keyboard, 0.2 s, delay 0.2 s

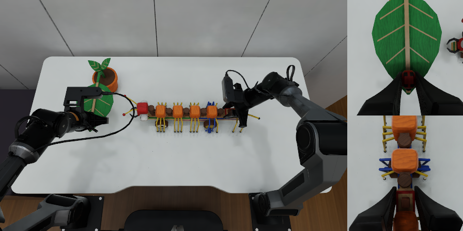R 207 765 329, -43 90 -1, 0 1 100, 31. L -274 691 264, 1 94 34, 100 -1 0, 20. Camera 854, 1 93 38, 100 -1 0

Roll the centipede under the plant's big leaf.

R> x31 L> a1 r23 w10 i2 x20
